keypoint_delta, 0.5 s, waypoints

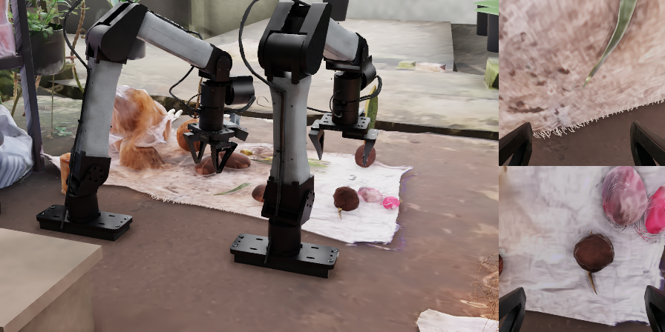R 214 397 1164, 3 99 15, 94 2 -34, 98. L -95 441 1236, -8 100 -1, 68 5 -74, 79. Camera 524, 0 34 94, 100 -1 0

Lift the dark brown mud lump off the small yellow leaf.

R508541504504504497502499491 L379470516438493462488494516
